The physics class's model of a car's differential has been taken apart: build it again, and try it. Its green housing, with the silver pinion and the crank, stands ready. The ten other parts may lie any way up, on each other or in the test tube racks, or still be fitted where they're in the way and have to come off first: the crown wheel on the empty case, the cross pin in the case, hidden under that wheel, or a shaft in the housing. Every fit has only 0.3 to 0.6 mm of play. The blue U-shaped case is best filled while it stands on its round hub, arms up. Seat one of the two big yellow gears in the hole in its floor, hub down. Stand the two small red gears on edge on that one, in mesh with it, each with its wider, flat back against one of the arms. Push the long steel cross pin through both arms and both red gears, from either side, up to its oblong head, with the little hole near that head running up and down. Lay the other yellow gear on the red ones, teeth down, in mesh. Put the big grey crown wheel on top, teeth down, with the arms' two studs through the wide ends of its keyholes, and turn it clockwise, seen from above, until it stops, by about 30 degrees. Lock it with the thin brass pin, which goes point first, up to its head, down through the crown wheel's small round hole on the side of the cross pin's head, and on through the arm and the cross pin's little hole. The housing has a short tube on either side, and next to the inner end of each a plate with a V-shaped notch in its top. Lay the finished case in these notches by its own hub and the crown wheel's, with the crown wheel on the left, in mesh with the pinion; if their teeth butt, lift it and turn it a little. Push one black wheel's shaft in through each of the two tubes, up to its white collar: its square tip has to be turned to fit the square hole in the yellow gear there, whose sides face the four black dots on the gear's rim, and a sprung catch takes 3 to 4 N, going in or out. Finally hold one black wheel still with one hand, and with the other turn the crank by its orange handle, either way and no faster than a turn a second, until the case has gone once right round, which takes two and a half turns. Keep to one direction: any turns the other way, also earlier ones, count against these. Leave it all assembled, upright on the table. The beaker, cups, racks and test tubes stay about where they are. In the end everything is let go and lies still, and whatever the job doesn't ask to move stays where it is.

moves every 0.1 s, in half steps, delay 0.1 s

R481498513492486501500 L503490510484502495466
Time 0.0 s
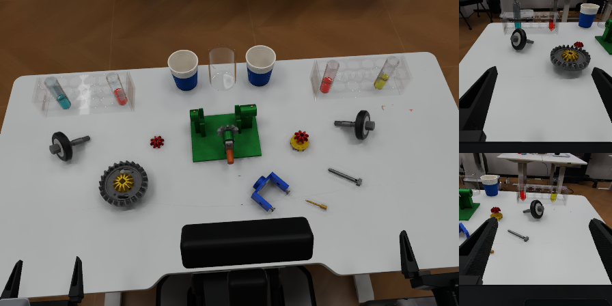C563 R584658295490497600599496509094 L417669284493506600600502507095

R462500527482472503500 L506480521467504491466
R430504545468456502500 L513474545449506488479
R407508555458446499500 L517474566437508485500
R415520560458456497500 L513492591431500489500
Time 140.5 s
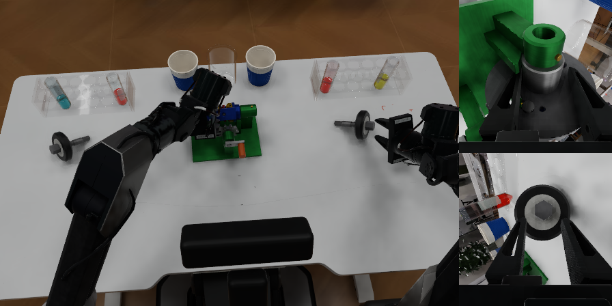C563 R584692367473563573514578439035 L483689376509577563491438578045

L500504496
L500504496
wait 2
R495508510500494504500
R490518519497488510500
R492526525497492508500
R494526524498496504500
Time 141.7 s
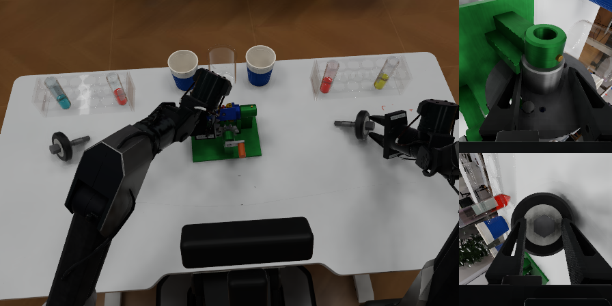C563 R582696372466562571513578439035 L483689376509577563491438578045

R496500502
R496500502
R496502502
R496502502
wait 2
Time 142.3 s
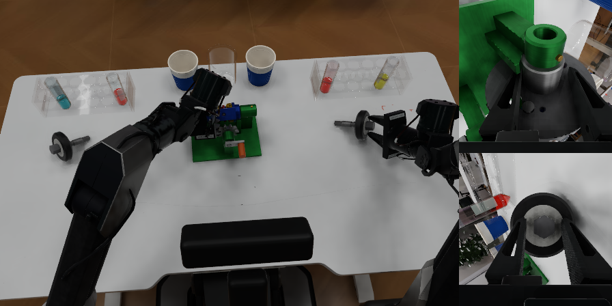C563 R582696372466562571513578439035 L483689376509577563491438578045

R498500500500500500464
R500500500500500500464
R500500500500500500479
R500500500500500500481
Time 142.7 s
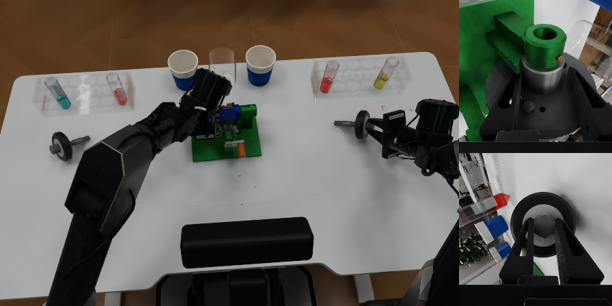C563 R582696372466562571514578439019 L483689376509577563491438578045

R500500500500500500481
R500500500500500500481
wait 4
R500480500 L497480486
R500462500 L494462471
R475458514501492508490 L493448465
R450462530505484516490 L493450465
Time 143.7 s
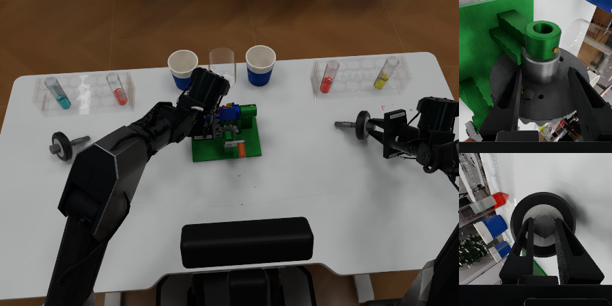C563 R581694372464563569513576437020 L483684373509577563490438578045

R413478539502472528490 L465464485504500498500
R390490544495464538490 L440472503504498498500
R373494538491458541490 L396480518506494498491
R367494530491456541490 L372486524508494499491
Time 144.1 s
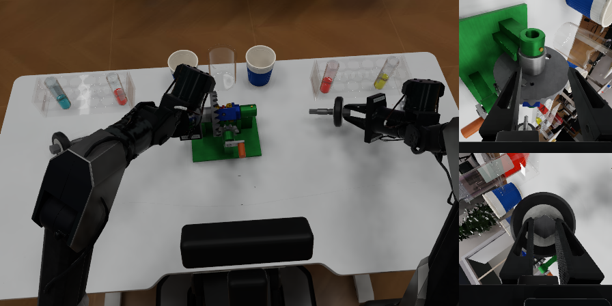C563 R563690379438553558508578437020 L475677371510576564490436576043

R380494517491460533490 L352494517508492501495
R399494508492468527490 L347498510508492503500
R430494503497482516490 L348502496508492503500
R452494500502492506490 L347504486510490503500
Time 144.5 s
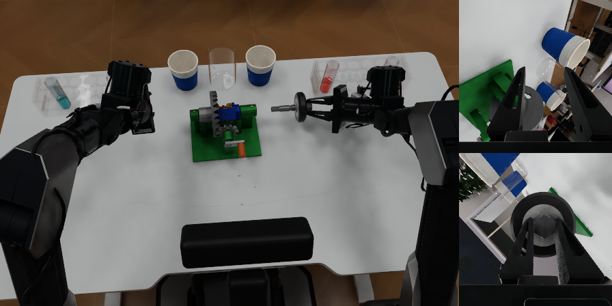C563 R541690381416540536506574433020 L448676374508572569488432572037

R476492498 L350506470510490505500
R492492499 L353508459512492507500
R500494502 L360514445511492509500
R500494502 L363522435509490509500
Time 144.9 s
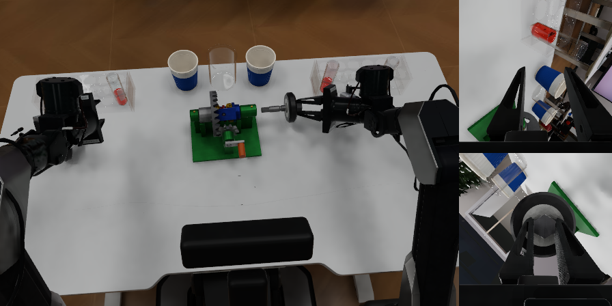C563 R536690381414538534507574433020 L419677368502566575489426566037

R500494502 L385534433505492508500
R500494500 L399540434503492508500
R500494500 L428552444498494506500
R500496500 L443558454494494504500
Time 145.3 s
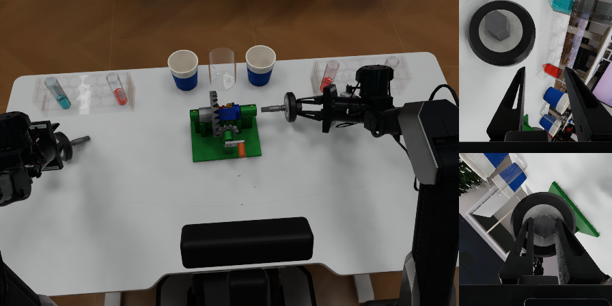C563 R536690381414538534506575434020 L398683356495563578491422562037

R500496500 L464550467496496500500
L474542474496496500500
L487522487
L494510496
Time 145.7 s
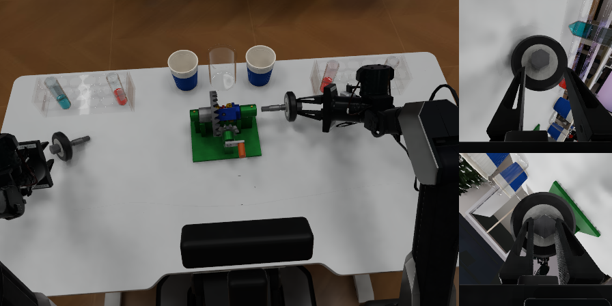C563 R536689381414538535506575434020 L391691350493564576490423563037

hold
hold
hold
R496500500504500500490
R492498497506500498490
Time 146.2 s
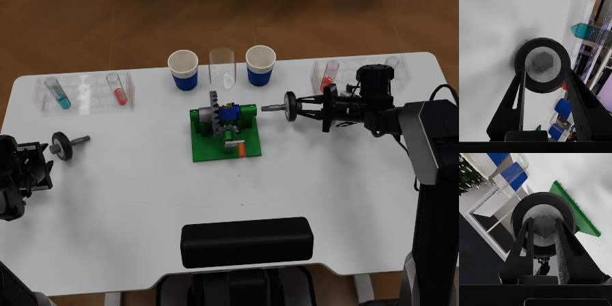C563 R536689381414538535506575435020 L391692350493564576490423564037

R488500495506500498490
R486500495508500501490
R490500497
R494502498
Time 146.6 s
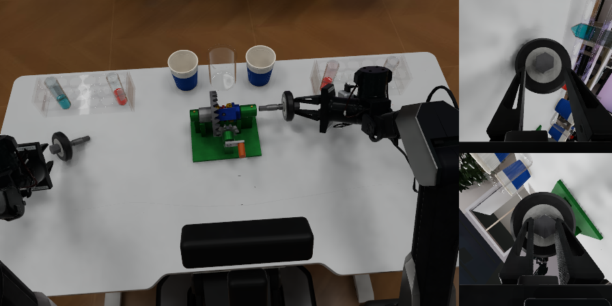C563 R535689381414536537506578438020 L391692350493564576490423564037

hold
hold
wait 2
R496500500502500498490
R492500499
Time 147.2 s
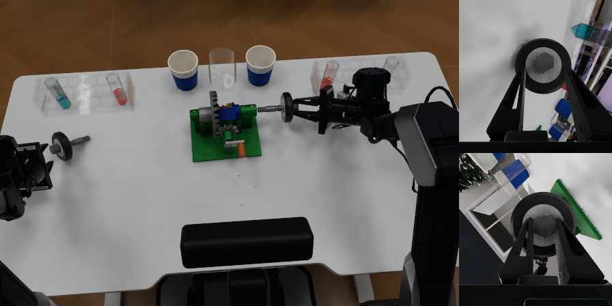C563 R534689381414536537506578438020 L391692350493564576490423564037

R490500499
R490502499
R492502499
R492502499502500498490
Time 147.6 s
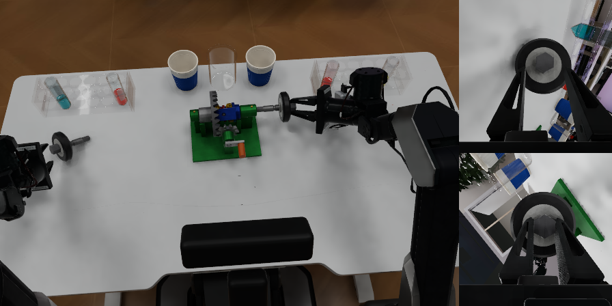C563 R532689381415536537507579439020 L391692350493564576490423564037

R488504499
R486504499
R486504497
R488504499
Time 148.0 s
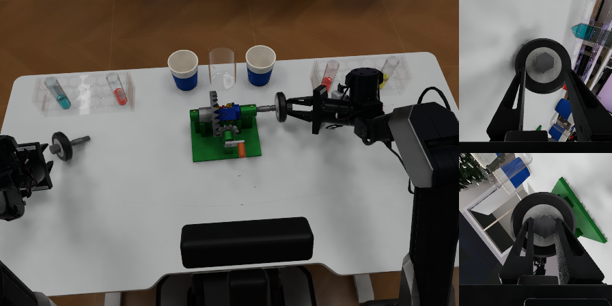C563 R530689380415536538507580440020 L391692350493564576490423564037

R486504499
R488504499
R488506499
R486506499
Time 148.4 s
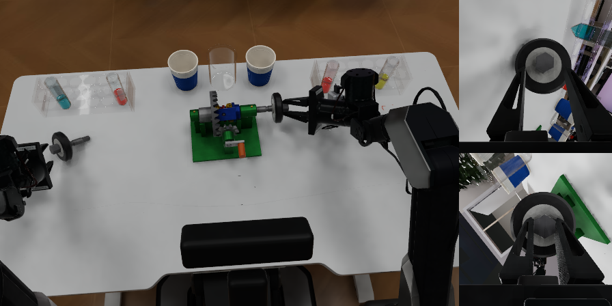C563 R528689380415536538507579440020 L391692350493564576490423564037

R484504499
R484502499
R486504499
R484502499
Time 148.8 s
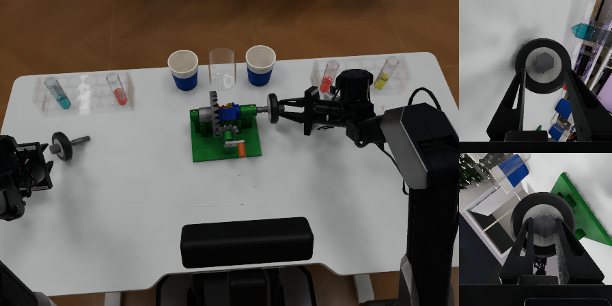C563 R526689380415537538507579439020 L391692350493564576490423564037

R482502499
R480502498
R482502499
R482502499
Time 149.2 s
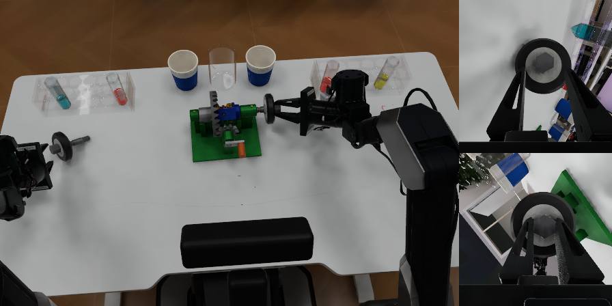C563 R523689379415537538507579439020 L391692350493564576490423564037

R482502499506500500490
R482502499512500503490
R478502496516498503490
R476502494516496501490
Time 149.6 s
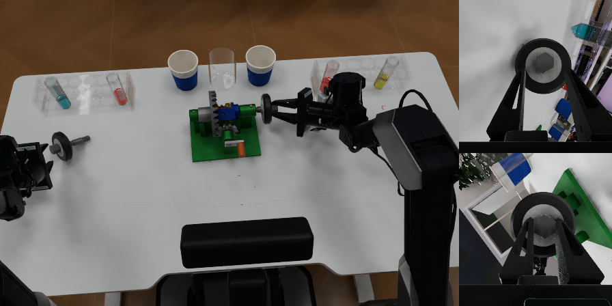C563 R522689379415534540506582443020 L391692350493564576490423564037

R474502494516496501490
R500500500500500500490
R500500500500500500490
hold
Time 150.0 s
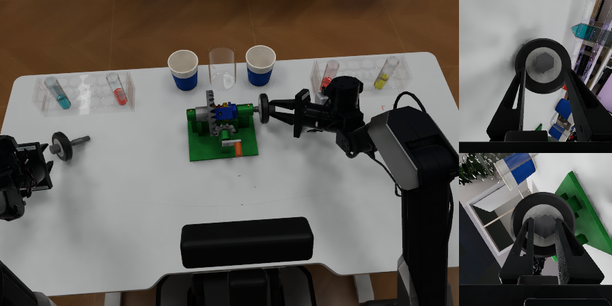C563 R520689380415531543505585448020 L391692350493564576490423564037

hold
hold
hold
R498500498
R496500498
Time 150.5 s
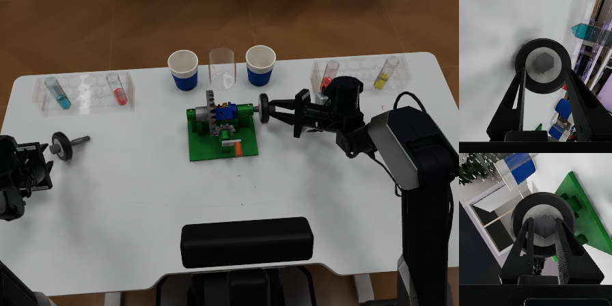C563 R520689380415531543505585448020 L391692350493564576490423564037

R494500498506500500490
R494498498510500501490
R494500498512498501490
R494500498514498501490
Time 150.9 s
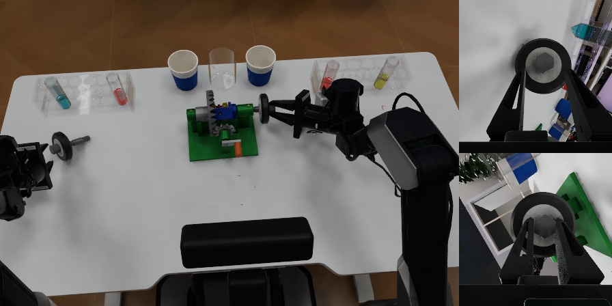C563 R520689380415529544504587452020 L391692350493564576490423564037

R494500498514498501490
R494500498514498501490
R494500498508500501490
R494500498
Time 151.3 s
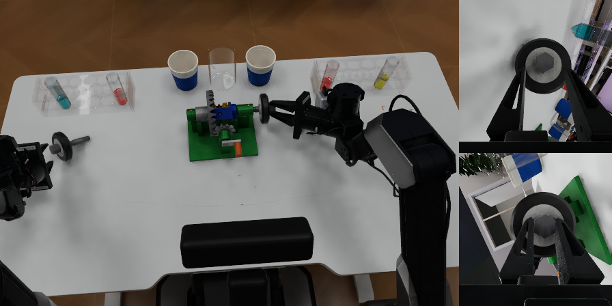C563 R520689380415524546504591460020 L391692350493564576490423564037

R494500498
R494500498
R494500498
R494500498
R494500498
R494500498
R494500498
R496500500
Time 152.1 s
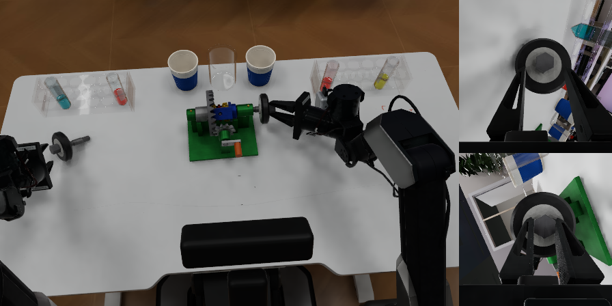C563 R520689380415524547504592460020 L391692350493564576490423564037

R498500500494498500490
R498500500486498499490
R500500500484498499490
R500500498484500499490
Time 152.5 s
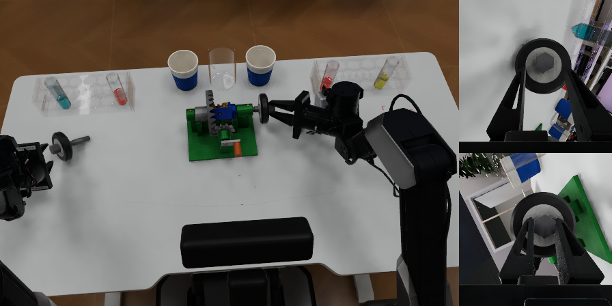C563 R520689380415527545505590456020 L391692350493564576490423564037

R500500498484500499490
R500500498482498499490
R500500500482498501490
R500500500484500501490
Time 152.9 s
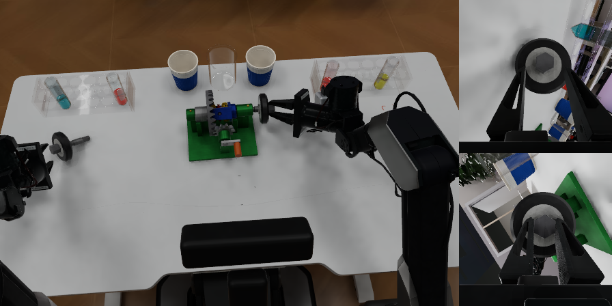C563 R520689380415532542505584446020 L391692350493564576490423564037

R500500498484500499490
R500500498482500499490
R500498500482500499490
R500500500484498499490
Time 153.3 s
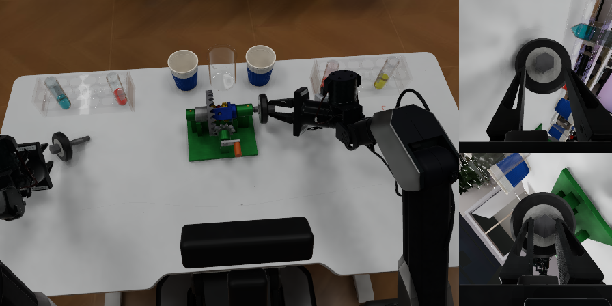C563 R520689379416538539506578437020 L391692350493564576490423564037

R502500498484498501490
R502500498482500501490
R502500498482500501490
R502500500484498499490
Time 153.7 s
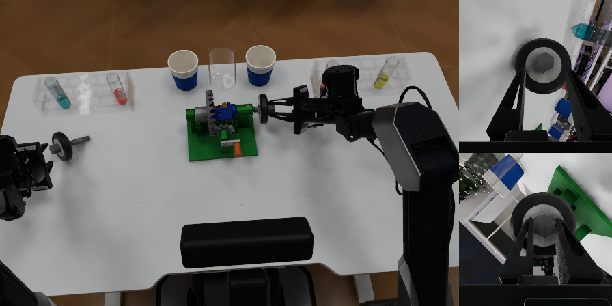C563 R520689379416542534506570429020 L391692350493564576490423564037

R502500500484498499490
R502500500482500501490
R500500500488500501490
hold
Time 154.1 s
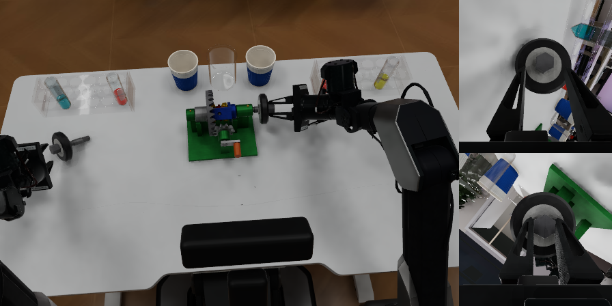C563 R520689379417547530507563422020 L391692350493564576490423564037

hold
hold
R502500502
R504502502
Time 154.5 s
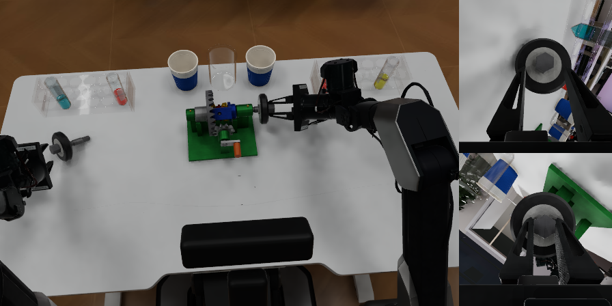C563 R520689379417547529507562422020 L391692350493564576490423564037

R504502504500498502490
R506502504
R500500504504498502490
R494500502510498503490
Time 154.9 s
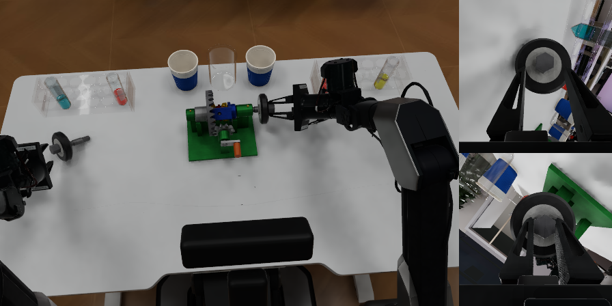C563 R520689379416546529508562422020 L391692350493564576490423564037

R494500502510498503490
R490500499512500501490
R486500497514500501490
R484500495514498501490
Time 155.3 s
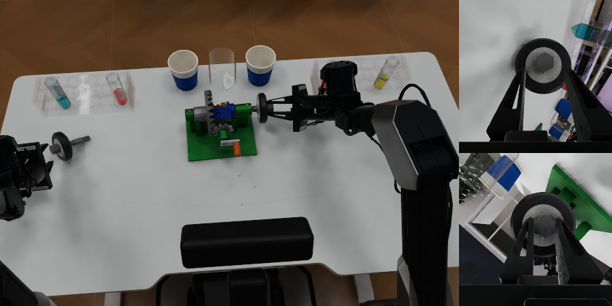C563 R519689380416544531507567426020 L391692350493564576490423564037

R482500495514498503490
R486500495508498503490
R490502493
R494500494
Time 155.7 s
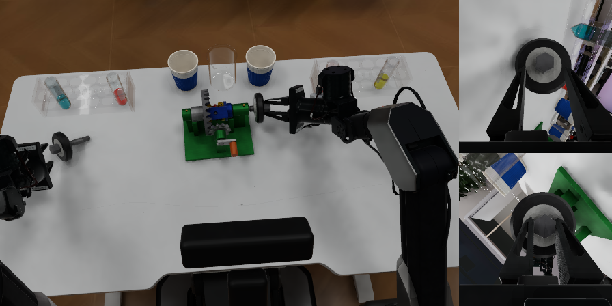C563 R517689380416540536506574433020 L391692350493564576490423564037

R494502494
R494502494
R494500494
R494500496
R494500496
R494502496
R496500496
R496502496492498499490
R496502496484498499490
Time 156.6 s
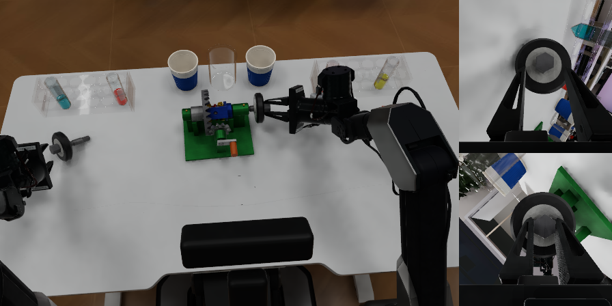C563 R517689380416540536506573432020 L391692350493564576490423564037

R496500496482498499490
R496500498482498499490
R496502498482498499490
R498502498482498501490
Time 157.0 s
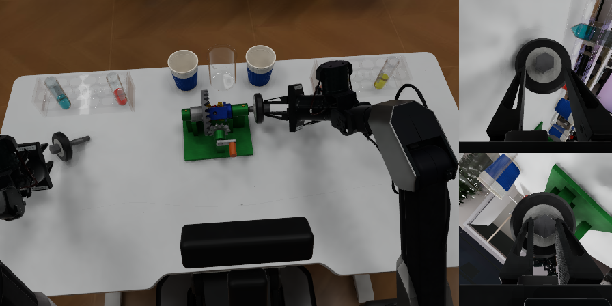C563 R517689380416545531508565425020 L391692350493564576490423564037

R498502498482498501490
R498502498482498499490
R500500498482500499490
R500500498480500500490
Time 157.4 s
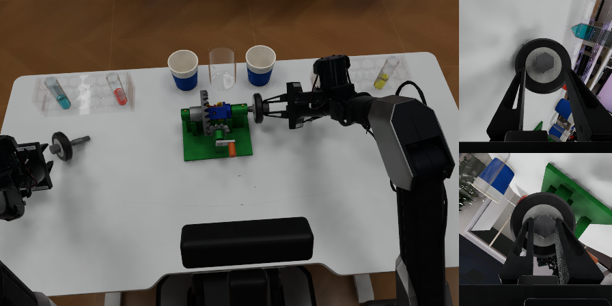C563 R517689380417549525509557418020 L391692350493564576490423564037

R500500498480500500490
R500500500482500499490
R500500500482498499490
R500500500482498501490
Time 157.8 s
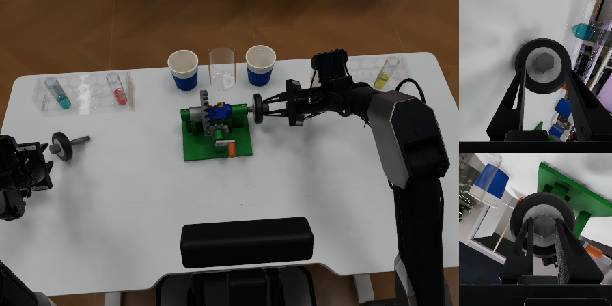C563 R516689379417553519509546412020 L391692350493564576490423564037

R502500500482500501490
R504500498482500499490
R506500498480500498490
R506500498480500498490
